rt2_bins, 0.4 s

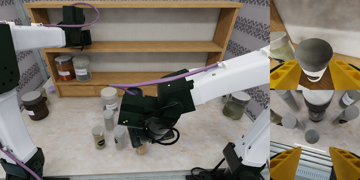R 101 -43 121, 44 11 -89, 26 -96 2, 68. L 514 246 321, 93 25 -26, 26 -97 1, 59. Camera -229 12 530, 82 -3 -57, -4 -100 0

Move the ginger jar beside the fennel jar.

0 127 127 127 128 128 128 72 128 128 128 127 127 128 91
